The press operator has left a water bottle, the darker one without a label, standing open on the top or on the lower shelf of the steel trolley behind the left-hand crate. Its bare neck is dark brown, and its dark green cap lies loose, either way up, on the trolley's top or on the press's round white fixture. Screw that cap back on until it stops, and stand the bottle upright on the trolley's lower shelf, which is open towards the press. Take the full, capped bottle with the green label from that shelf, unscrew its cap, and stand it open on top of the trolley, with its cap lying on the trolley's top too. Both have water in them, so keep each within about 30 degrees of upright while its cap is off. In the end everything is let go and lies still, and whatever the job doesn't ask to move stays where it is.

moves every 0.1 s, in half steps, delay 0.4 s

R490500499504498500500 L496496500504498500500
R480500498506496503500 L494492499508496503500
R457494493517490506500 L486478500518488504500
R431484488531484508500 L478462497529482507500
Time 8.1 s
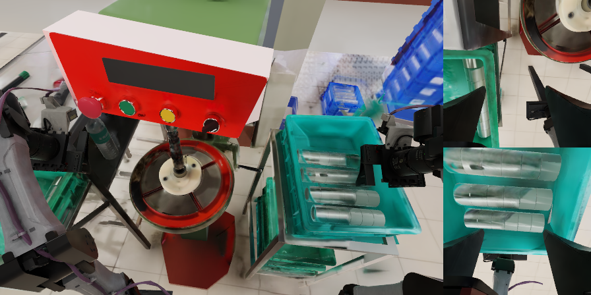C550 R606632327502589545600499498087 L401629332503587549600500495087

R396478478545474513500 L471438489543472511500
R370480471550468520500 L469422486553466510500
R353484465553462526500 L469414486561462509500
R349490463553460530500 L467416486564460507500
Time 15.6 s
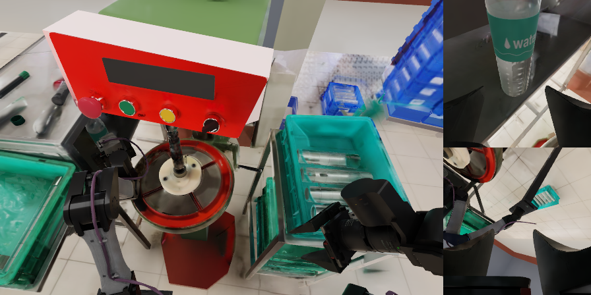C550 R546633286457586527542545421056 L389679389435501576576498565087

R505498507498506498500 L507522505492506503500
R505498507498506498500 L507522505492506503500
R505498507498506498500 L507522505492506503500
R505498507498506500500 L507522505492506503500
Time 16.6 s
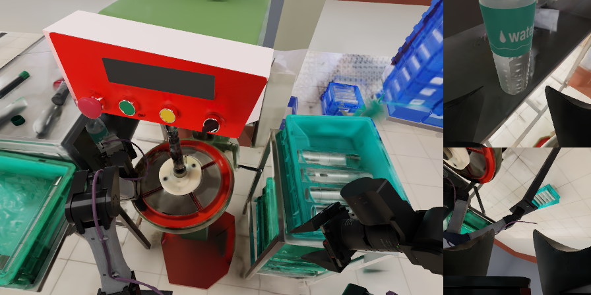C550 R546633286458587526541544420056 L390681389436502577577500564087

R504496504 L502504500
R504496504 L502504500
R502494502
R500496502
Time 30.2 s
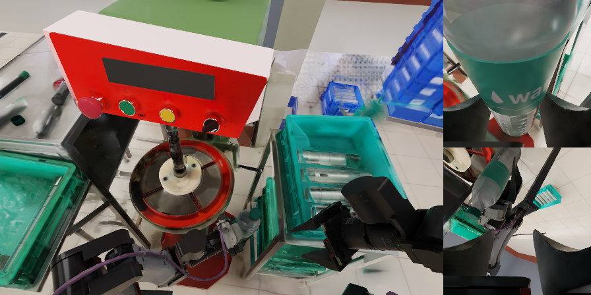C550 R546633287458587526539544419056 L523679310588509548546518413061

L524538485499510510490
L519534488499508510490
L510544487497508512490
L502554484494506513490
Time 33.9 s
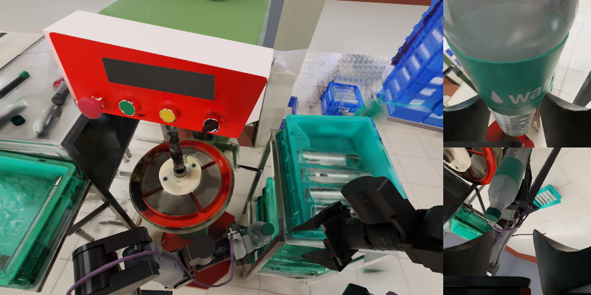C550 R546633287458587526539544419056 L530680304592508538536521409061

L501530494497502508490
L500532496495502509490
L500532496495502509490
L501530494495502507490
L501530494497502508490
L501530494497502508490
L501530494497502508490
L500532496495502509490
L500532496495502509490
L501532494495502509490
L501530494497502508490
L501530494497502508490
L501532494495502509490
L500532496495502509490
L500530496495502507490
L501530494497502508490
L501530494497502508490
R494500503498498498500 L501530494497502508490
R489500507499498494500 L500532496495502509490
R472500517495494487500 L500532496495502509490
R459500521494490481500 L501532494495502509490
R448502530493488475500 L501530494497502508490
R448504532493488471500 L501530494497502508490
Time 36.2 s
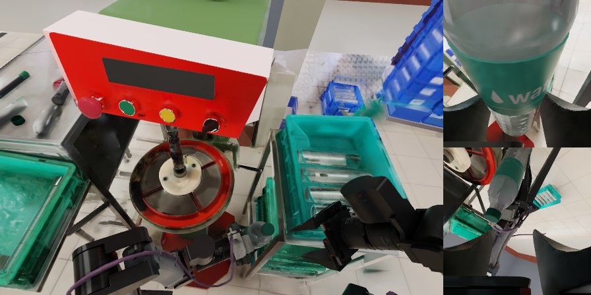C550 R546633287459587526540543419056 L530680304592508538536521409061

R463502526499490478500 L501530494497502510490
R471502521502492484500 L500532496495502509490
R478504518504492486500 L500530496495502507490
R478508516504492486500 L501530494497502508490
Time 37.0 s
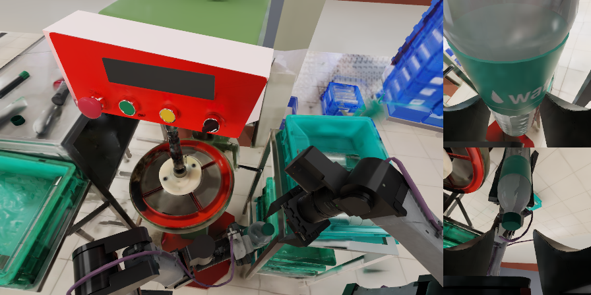C550 R533635295475596513553524419056 L530680304592509538536521409061

R498520502505496494500 L501530494495502507490
R498526502503496494500 L501528494497502508490
R498524500503496494500 L501528494497502508490
R500516500502496496500 L501528494497502508490
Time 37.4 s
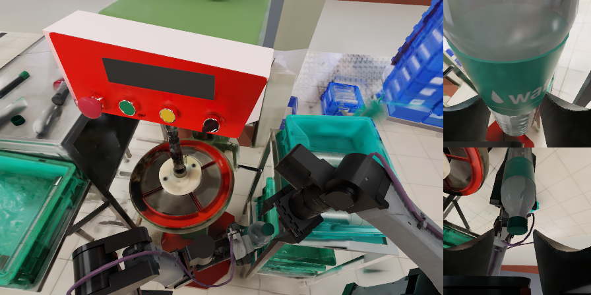C550 R531636296478597512555523419056 L530680304592509538536521409061

R500510498504496496500 L500528496497502508490
R502510498504496496500 L500528496497502508490
R502508498504496496500 L501528494497502508490
R502508498504496496500 L501528494497502508490
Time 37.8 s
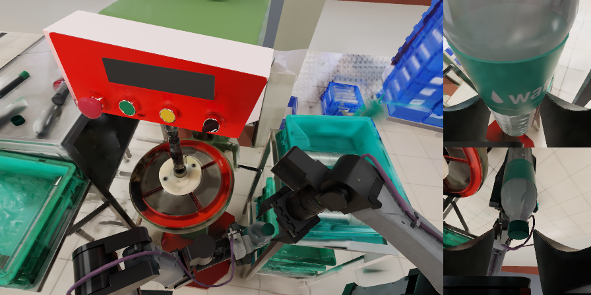C550 R530639297478597512555522419056 L530681304592509538536521409061

R502506498504496496500 L501528494497502508490
R502506498504496496500 L500528496497502508490
R502506498504496496500 L500528496497502508490
R502506498504496496500 L500528496497502508490
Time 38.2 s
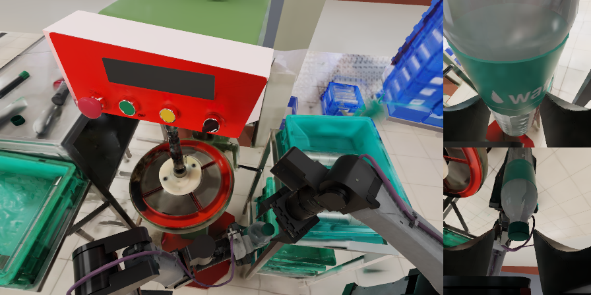C550 R530639297478597511555522420056 L530681304592509538536521409061

R502506498504496496500 L500528496497502508490
R502506498 L500528496497502508490
R502504498 L500522496497502506490
L500514496
L500506498
L500504498
R502496498 L500504496
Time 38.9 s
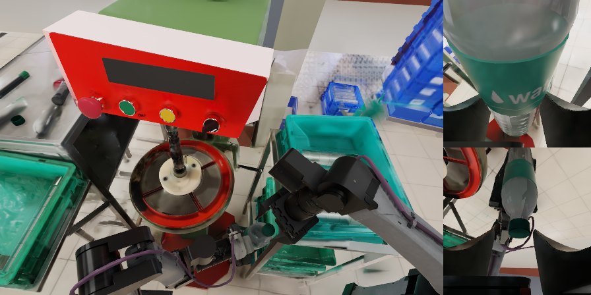C550 R530640297480597512557522420056 L530683304592511538535521409061

R502496498 L500504496
L500504496
L500504496
L500504498
L500504498
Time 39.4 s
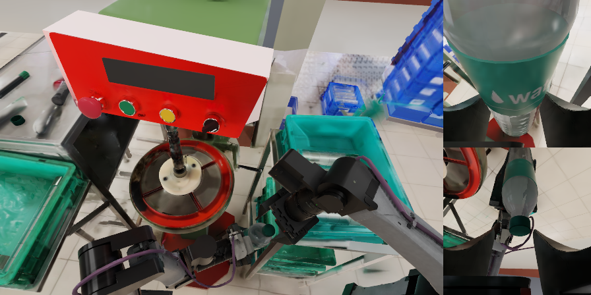C550 R530640297480597513557522421056 L530683304592512538535521409061

L500504496
L500504496
L500504498
L500504498
L501516494498502504490
L502542486495506511490
L502552484492506515490
L502540486495506511490
L501518488497504506490
L503508492
L503504494
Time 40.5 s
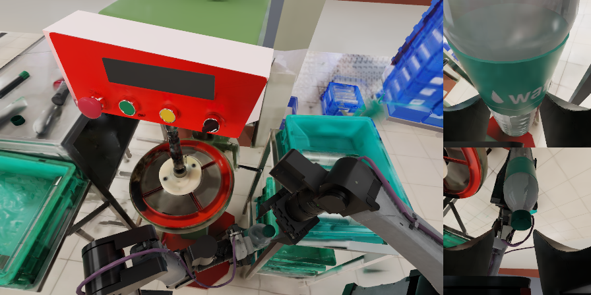C550 R530640297480597513557522421056 L529687304592515537534521408061

L501506494
L501506494
L501506494
L501506494
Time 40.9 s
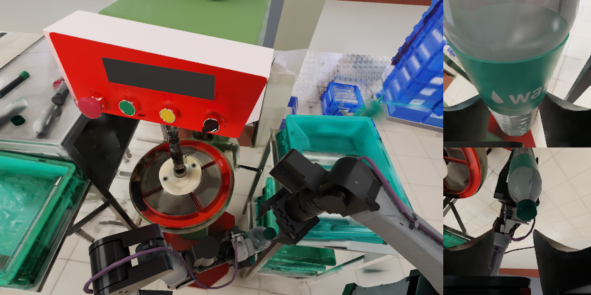C550 R530640297480597513557522421056 L529690303591518536533520408061

L501506494
L501506494
L501506494
L500504496
L500504498
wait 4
R506506499
R513510495500502500500
R521520494498504502500
R523526497500506502500
R522528499498506502500
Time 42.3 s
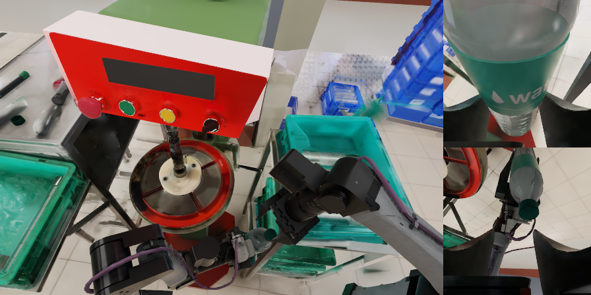C550 R530640297480597513557522421056 L529690303592519535532520407061

R518522502498506500500
R507520507498506500500
R499520510
R499522510
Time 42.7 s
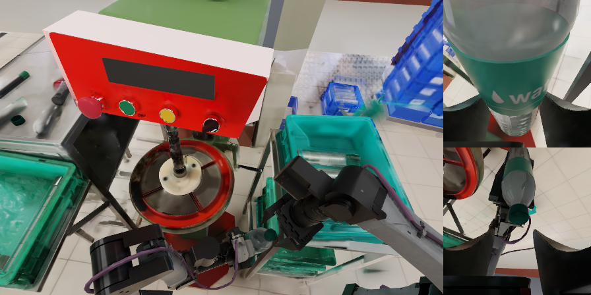C550 R533643294479597513557523421056 L529690303592519535532520407061

R499522510
R499520508
R499520508
R501514508
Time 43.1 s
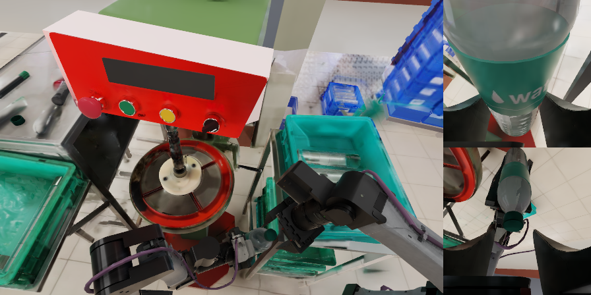C550 R534646294480597513556523421056 L529690303592519535532520407061

R501508508
R501504508
R501504508
R501504508
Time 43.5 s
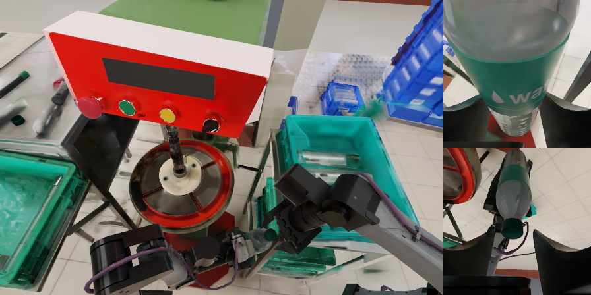C550 R534649295480597513556522420056 L529690303592519535532520407061

R501504508
R501504508
R501504508
R501502506
R502502504
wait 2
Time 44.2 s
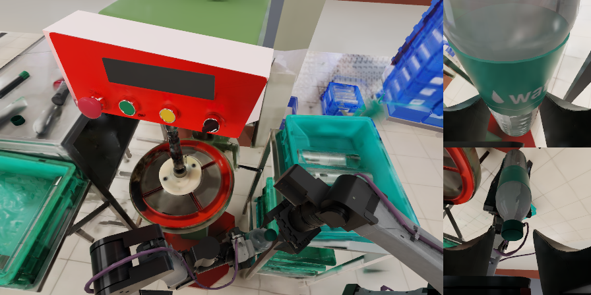C550 R534649295480597513556523420056 L529690303592519535532520407061

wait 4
R498500500498500502460
R498500500498500502460
R498500498498500502461
R496500498498500502471
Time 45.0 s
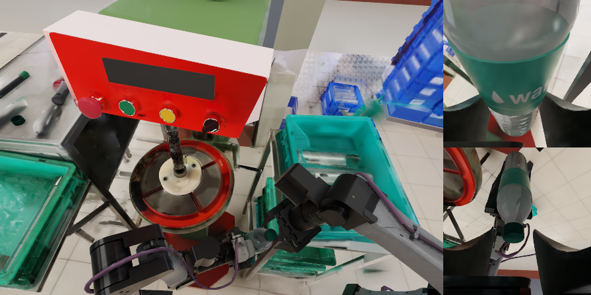C550 R535650296480597513555522420056 L529690303592519535532520407061

R496500498498500502471
R498500498498500502471
R492486503508470499490
R487474507518442498490
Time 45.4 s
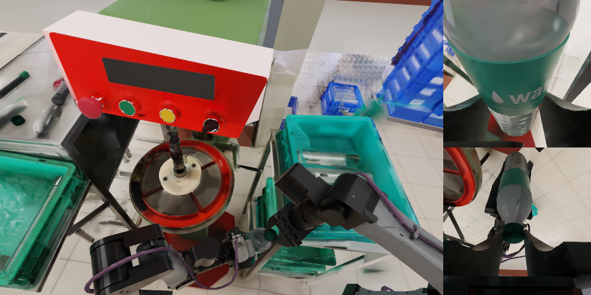C550 R535650296480597513555522419029 L529690303592519535532520407061

R487474507527406493490
R489476505532382488490
R490478501534366486490
R492480499536360484490 L500502496
R492480499536358484490 L500502496
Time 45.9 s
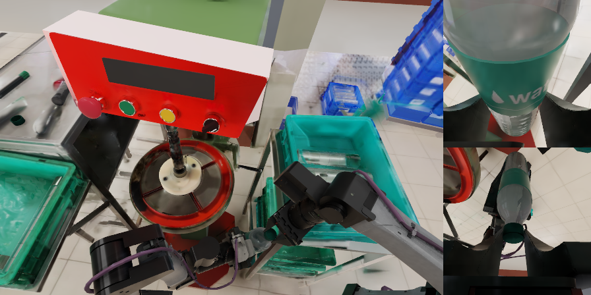C550 R534649296480597514564523427029 L529690303591519536532520408061

R494482499538358482490
R496482500538358482490
R496482500538358482490
R498486502537358480490
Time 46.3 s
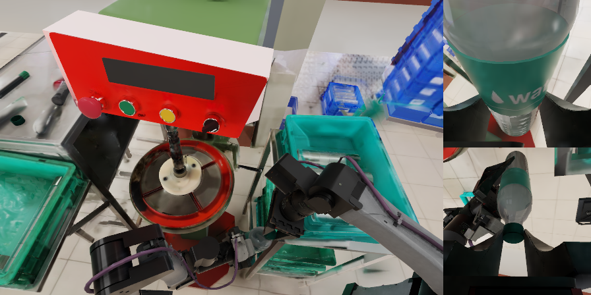C550 R534649297479597513595523480029 L529690303591518536532520408061

R494492501535358478490 L500496502
R494494503535360478490 L500496502
R496494504535360478490 L500496502
R498498502531370477490 L500496502
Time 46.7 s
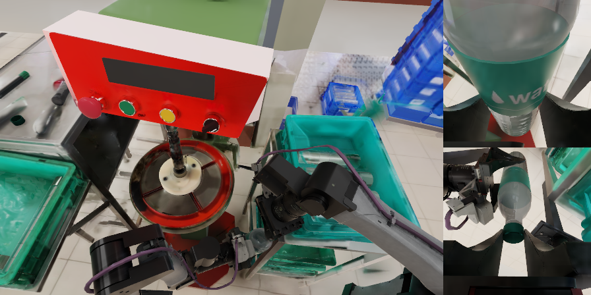C550 R534647295478596514587513547029 L529691302592520535531520407061

R502502502529378477490 L500496502
R499486506524416485490 L500496502
R497468508519448496490 L500496502
R504454504516472502490 L500496502
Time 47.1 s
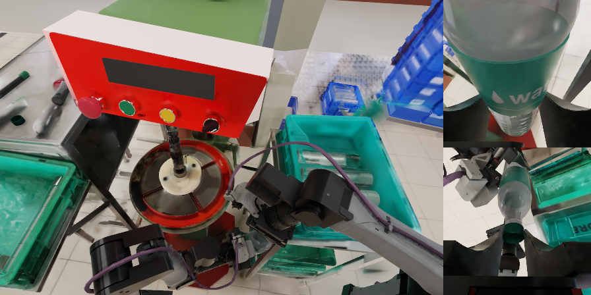C550 R533647294477596513539497592029 L529691302592520535531521407061

R508446501515484506490
R524456487515490512490
R535466476516492516490 L500496502
R533474474514492516490
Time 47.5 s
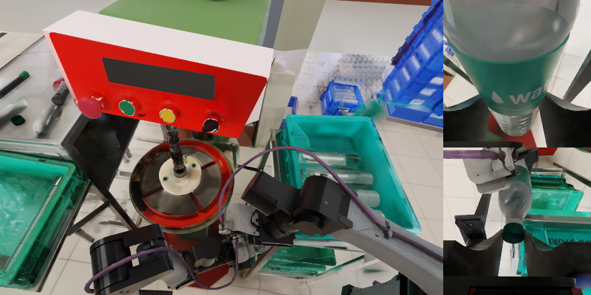C550 R533647294478597512500488599029 L529691302592520535531521407061

R520482480511492511490
R505492491506494505490
R499500494504494500490
R494502495502494498490
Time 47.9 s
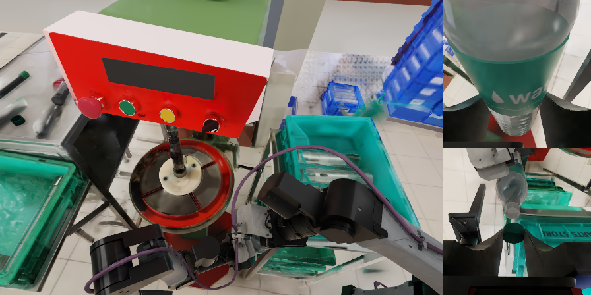C550 R538641293471594519499480598029 L529691302592520535531520407061

R495500493502494498490
R495498493502494500490
R495498493502494500490
R496498496502494500490
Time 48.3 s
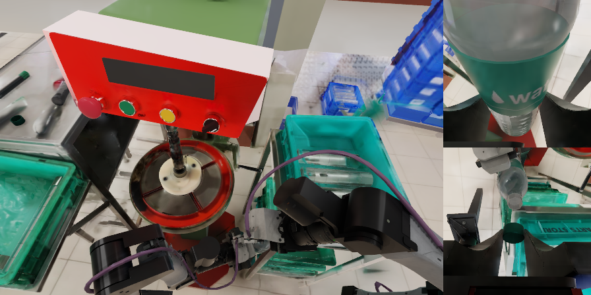C550 R540639292467592521499477597029 L529691302592520535531520407061

R496498496502494500490
R496498496502494500490
R496498496502494500490
R494498495502494500490
R496498496
R496500496
R498500496
R498500498
hold
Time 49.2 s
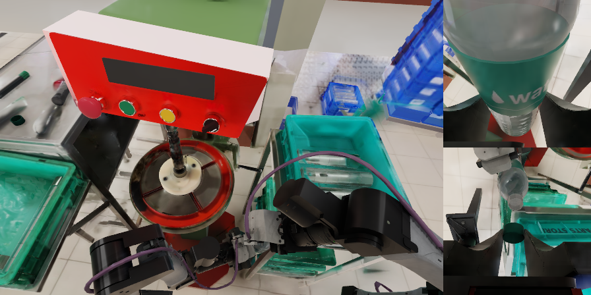C550 R540639292467592521498477597029 L529691302592520535531521407061

hold
hold
hold
hold
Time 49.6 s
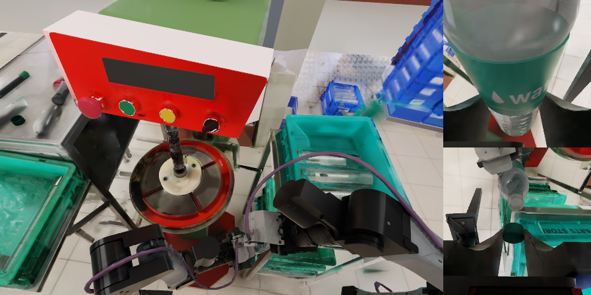C550 R540639291467592521497476597029 L529691302592520535531520407061

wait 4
L489492507
L478484514498498498490
L459470523498498496490
L442462534496496496490
L440464533494496495490
L440462527495498493490
L439462523495500493490
L435464523494500495490
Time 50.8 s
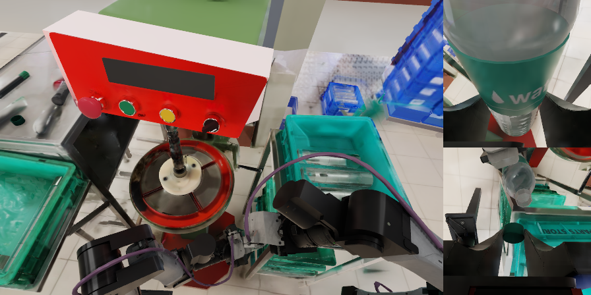C550 R540639291467592521496476597029 L526687305591518537533519408061

L456476511496504496490
L459474509498504496490
L449480510494504497490
L434474517494498495490
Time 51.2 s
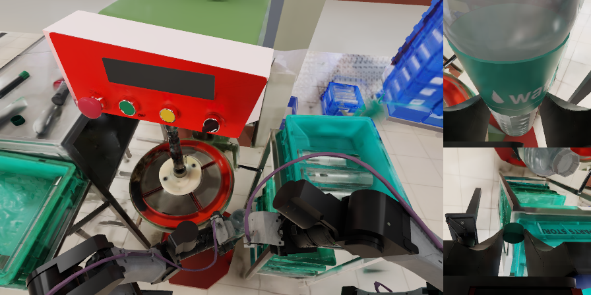C550 R540639291467592521496476597029 L514680313589516543540516410061

L457476509
L457478503498502496490
L447484504494502497490
L432476514494496495490
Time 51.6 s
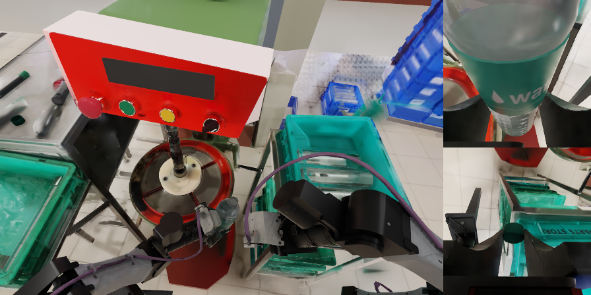C550 R540639291467592521496476597029 L505674317588514546544514411061

L457478507
L460478501496502496490
L449478502496500496490
L432466512499494494490
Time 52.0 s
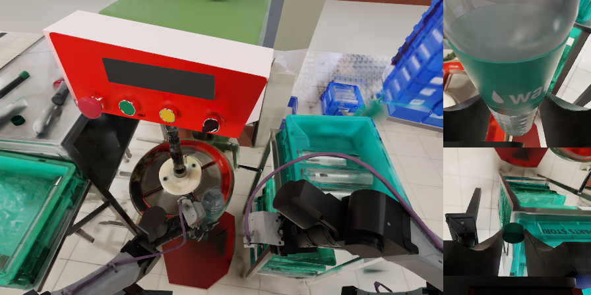C550 R540639291467592521496476597029 L495669321585511551550512414061

L457468507501500494490
L459470503499500494490
L449466504497498494490
L432456510499492494490
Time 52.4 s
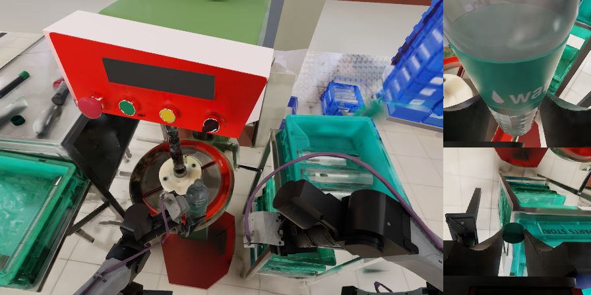C550 R540639291467592521496476597029 L485666323582509557556510418061

L455458509503498494490
L457452505503498494490
L447454504501496494490
L431448508501490494490
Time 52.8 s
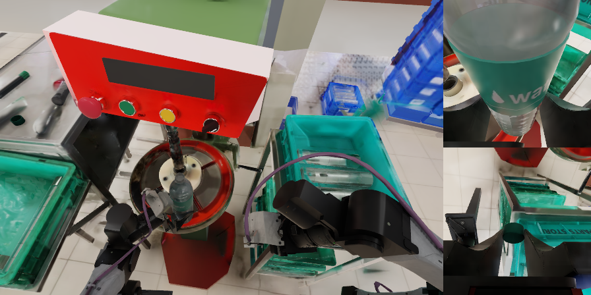C550 R540639291467592521496476597029 L474664325577507563563507422061

L453456505
L454458501500496496490
L446458498498494496490
L427452502498488496490
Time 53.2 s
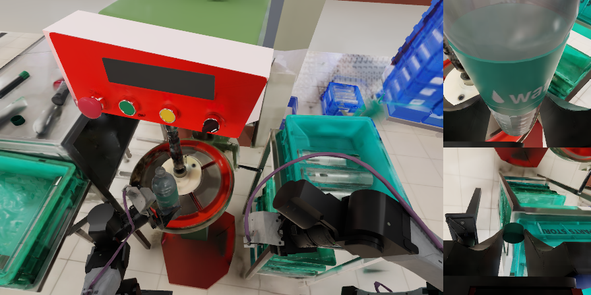C550 R540639291467592521496476597029 L463659327572504570569505428061

L451458502498494496490
L454458499498494496490
L446462498495492493490
L425456501495484493490
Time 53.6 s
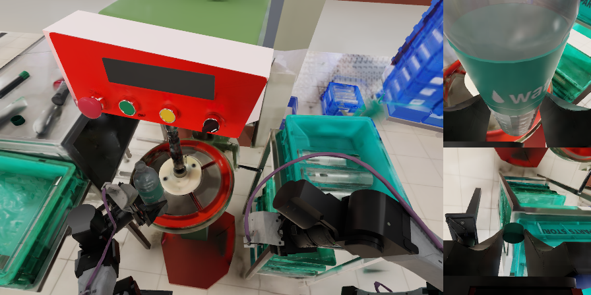C550 R540639291467592521496476597029 L453654328565502576576504435061

L447464502495490493490
L436452499495486491490
L416438496493478491490
L396416496493468489490
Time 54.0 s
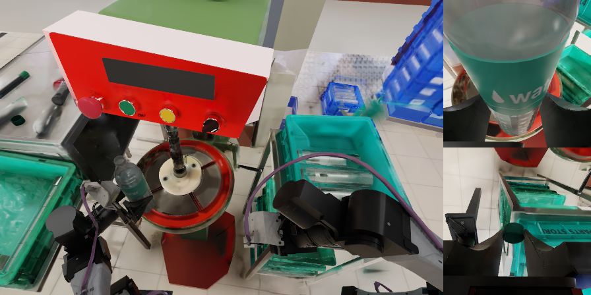C550 R540639291467592521496476597029 L443649328558501582582504442061

L396404496497466494490
L404396497497466494490
L407392499497466492490
L409388508499464494490
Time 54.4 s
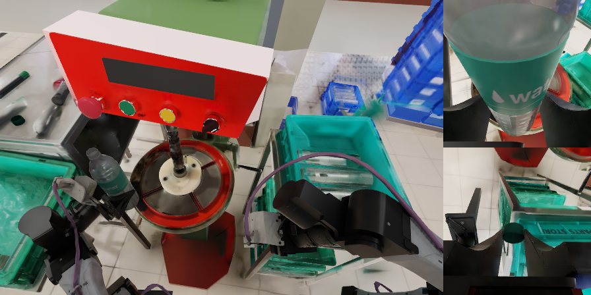C550 R540639291467592521496476597029 L430641328546500589589500454061

L408384514499460494490
L406386526499456494490
L404384533498454496490
L404390549498454498490
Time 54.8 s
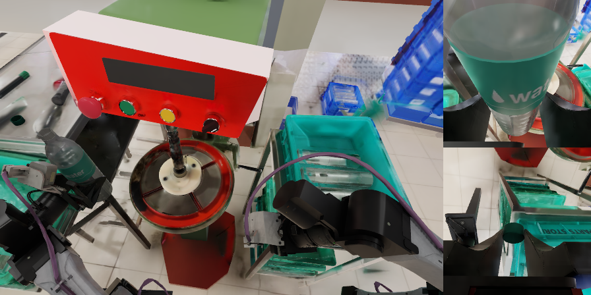C550 R540639291467592521496476597029 L415624327529500596596498471061

L404396563498456500490
L413422571498460502490
L420442569498462504490
L426456568496464504490
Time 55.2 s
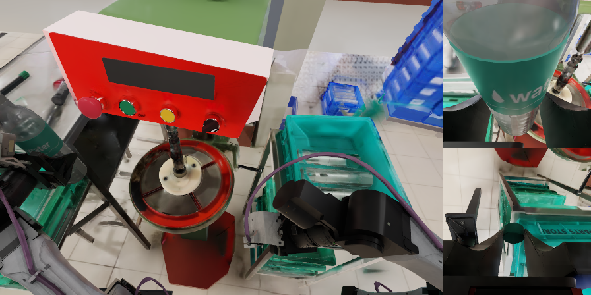C550 R540639291467592521496476597029 L403605331510500599599496490061

L442470548498472504490
L444476550499472506490
L447478558499474506490
L447474574499474508490
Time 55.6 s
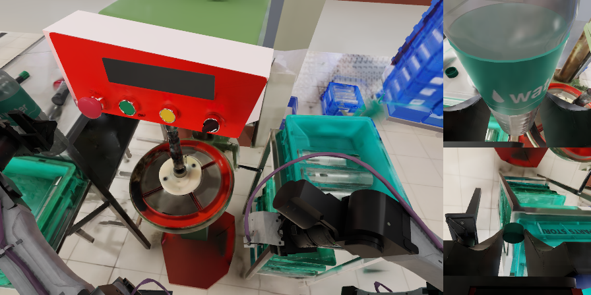C550 R540639291467592521496476597029 L393593342495502600600495505061

L454480553499478506490
L454486553499478506490
L453484561499478506490
L455478573501480508490
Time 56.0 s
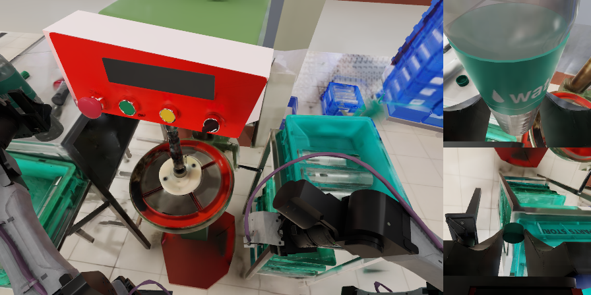C550 R540639291467592521496476597029 L387590352484503599599495516061

L457488578499484506490
L455496577499486506490
L460496566501488506490
L470510547501492506490
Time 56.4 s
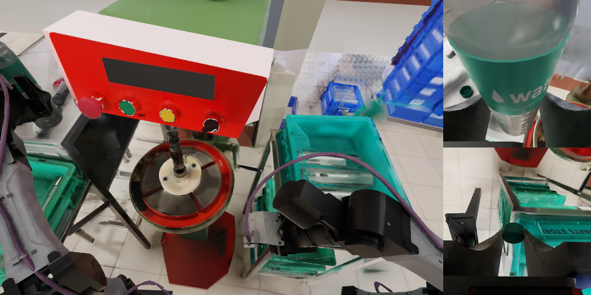C550 R540639291467592521496476597029 L382590363476504597597496524061

L480514530503494508490
L488514521503496508490
L492526515497496506490
L495538509494498501490
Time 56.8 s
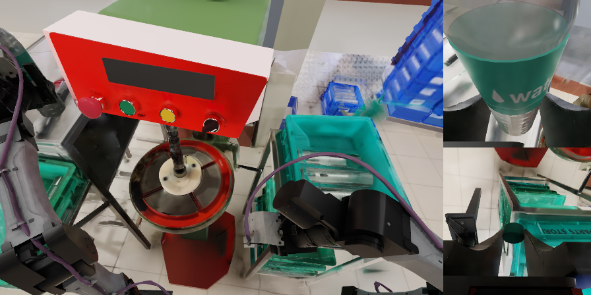C550 R540639291467592521496476597029 L376593375472506596596496528061

L495536506
L496528502
L498514498
L500506496
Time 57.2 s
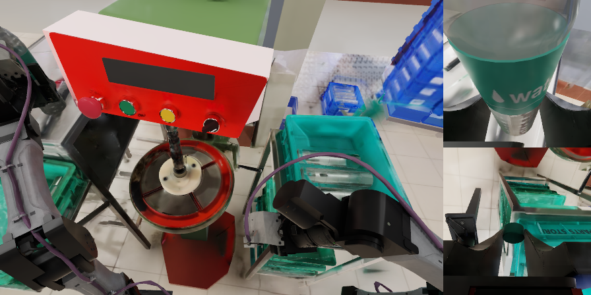C550 R540639291467592521496476597029 L375595378470502596595497530061

L501500494501498506490
L503504492501498506490
L503508490
L503508490
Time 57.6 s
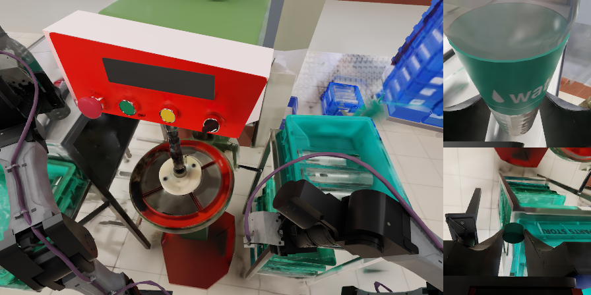C550 R540639291467592521496476597029 L374601380471505595595497530061

L503508492
L503508492
L503506492494498501490
L501508494494498501490
